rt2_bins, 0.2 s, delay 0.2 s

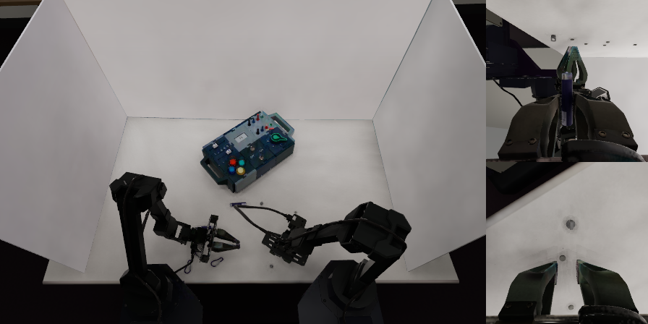R 125 -108 32, 6 11 -99, 51 85 13, 20. L 142 43 107, -18 -95 -26, 98 -18 -2, 12. Camera -127 5 1078, 51 0 -86, -3 -100 -2

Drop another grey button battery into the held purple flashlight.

0 129 127 126 128 128 128 174 128 128 128 128 128 128 255
